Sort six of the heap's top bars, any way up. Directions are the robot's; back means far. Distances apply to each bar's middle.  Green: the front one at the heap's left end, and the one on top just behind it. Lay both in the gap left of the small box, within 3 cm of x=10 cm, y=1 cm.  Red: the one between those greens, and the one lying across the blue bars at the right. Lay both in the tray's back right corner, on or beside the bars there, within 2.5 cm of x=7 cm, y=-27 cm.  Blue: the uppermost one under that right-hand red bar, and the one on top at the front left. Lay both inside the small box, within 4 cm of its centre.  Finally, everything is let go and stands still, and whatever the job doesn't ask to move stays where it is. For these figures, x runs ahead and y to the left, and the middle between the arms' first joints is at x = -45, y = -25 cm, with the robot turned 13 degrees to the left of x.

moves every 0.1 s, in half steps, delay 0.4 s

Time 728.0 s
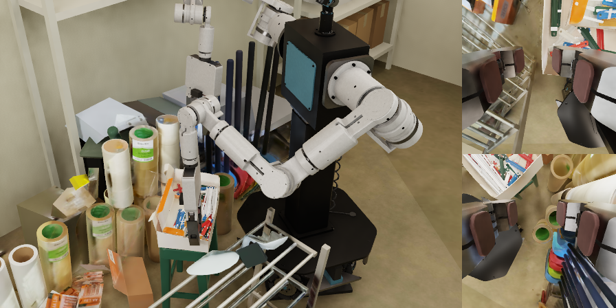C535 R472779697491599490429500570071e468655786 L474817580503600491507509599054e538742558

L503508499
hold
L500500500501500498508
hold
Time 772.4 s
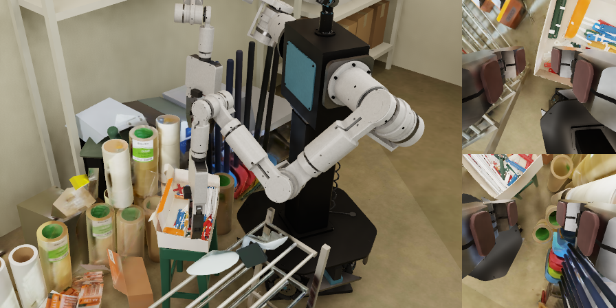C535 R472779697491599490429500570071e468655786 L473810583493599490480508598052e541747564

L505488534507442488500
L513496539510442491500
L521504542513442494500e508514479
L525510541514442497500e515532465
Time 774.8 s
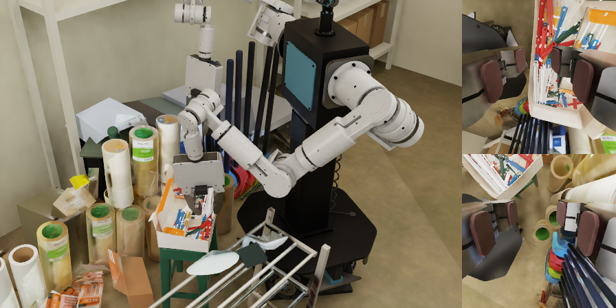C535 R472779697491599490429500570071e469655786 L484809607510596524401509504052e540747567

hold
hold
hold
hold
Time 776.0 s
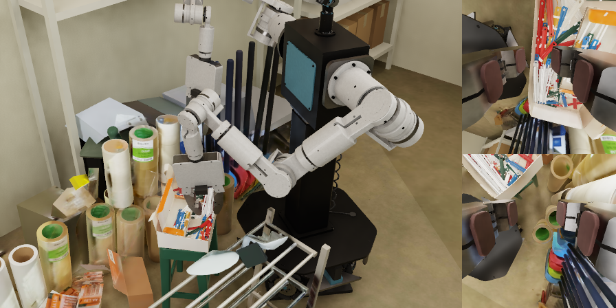C535 R472779697491599490429500570071e469655786 L484809607510596524401509504052e540747567

hold
hold
hold
hold
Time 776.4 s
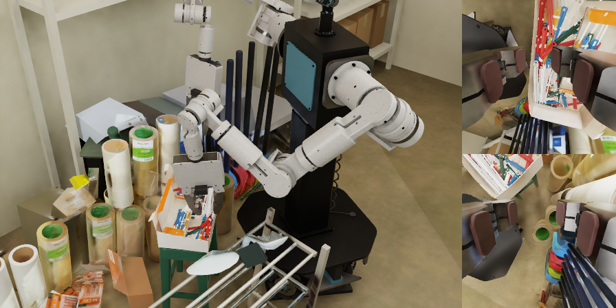C535 R472779697491599490429500570070e469655786 L484809607510596524401509504052e540747567

hold
hold
hold
hold
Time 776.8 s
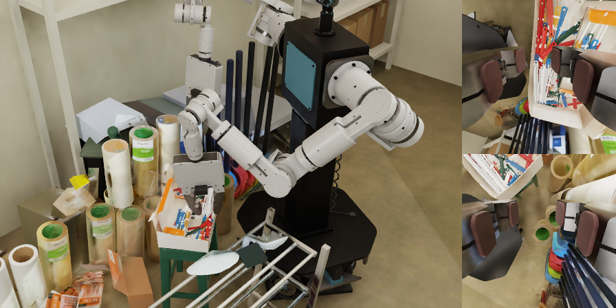C535 R472779697491599490429500570070e469655786 L484809607510596524401509504052e540747567

hold
hold
hold
hold
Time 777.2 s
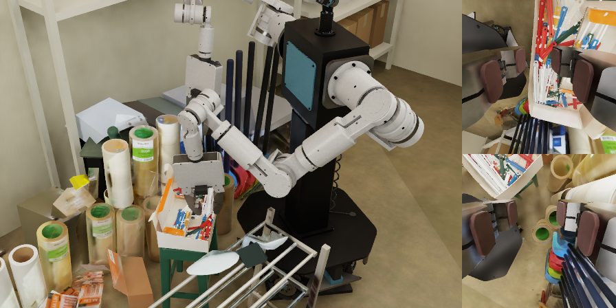C535 R472779697491599490429500570071e469655786 L484809607510596524401509504052e540747567

hold
hold
hold
hold
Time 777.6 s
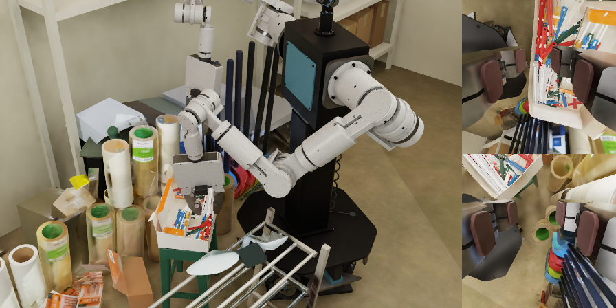C535 R472779697491599490429500570070e469655786 L484809607510596524401509504052e540747567

hold
hold
hold
hold
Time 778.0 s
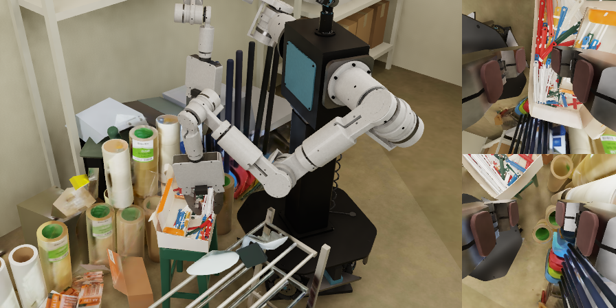C535 R472779697491599490429500570070e469655786 L484809607510596524401509504052e540747567

hold
hold
hold
L504508508513498498500
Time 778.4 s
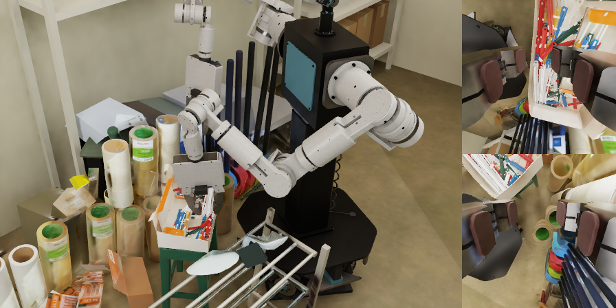C535 R472779697491599490429500570071e469655786 L484809607510596524401509504052e540747567

L507516515527496497500
L508534514529496496500e531528445
L507548511525496496500e533530440
L507560498511496498500
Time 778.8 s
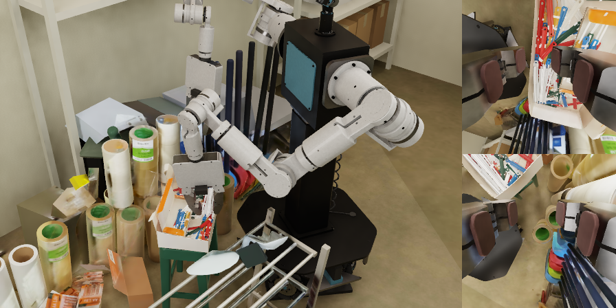C535 R472779697491599490429500570070e469655786 L483809608510596526400509504052e541747566

L503562497
L503548499
L503536499e509504476
L503518499e504498478
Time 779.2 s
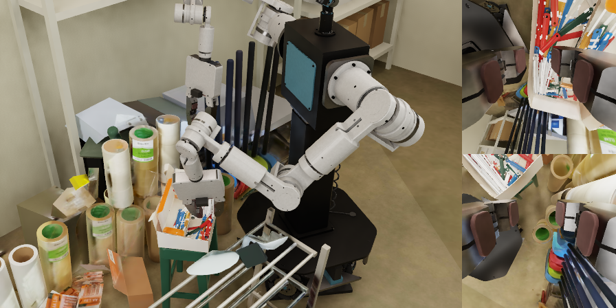C535 R472779697491599490429500570070e469655786 L484817611511589544401510504052e546752558

L502508494498500499505
hold
hold
hold
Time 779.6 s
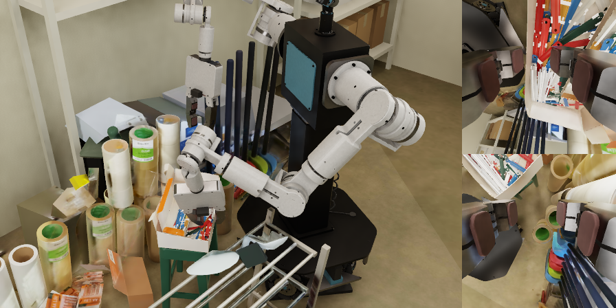C535 R472779697491599490429500570071e469655786 L484825611511589545401510503052e549755555

L500500500500500500506
hold
hold
hold
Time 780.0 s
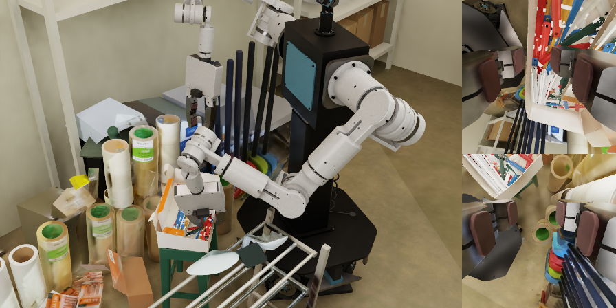C535 R472779697491599490429500570071e469655786 L485826611511589545401510503051e550756554

hold
L500500500500500500507
hold
hold
